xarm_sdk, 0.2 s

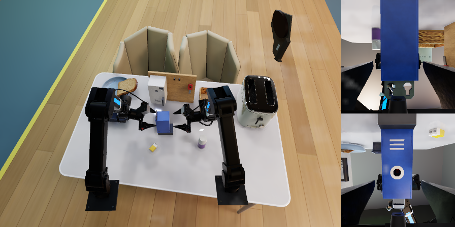R 381 -56 129, 5 96 -26, -100 5 0, 83. L 386 61 145, -3 -91 -42, 100 -4 0, 83. Camera -191 -28 1101, 54 0 -84, -4 -100 -3
right.set_servo_cartesian([381.0, -56.3, 129.1, 179.4, 74.7, -93.4])
right.set_gripper_position(841)
left.set_servo_cartesian([385.7, 61.0, 144.7, 179.7, 65.1, 87.5])
left.set_gripper_position(839)

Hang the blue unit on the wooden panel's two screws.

right.set_servo_cartesian([381.0, -56.3, 129.1, 179.6, 74.7, -93.2])
right.set_gripper_position(849)
left.set_servo_cartesian([386.2, 68.4, 150.4, 178.7, 65.5, 86.6])
left.set_gripper_position(848)
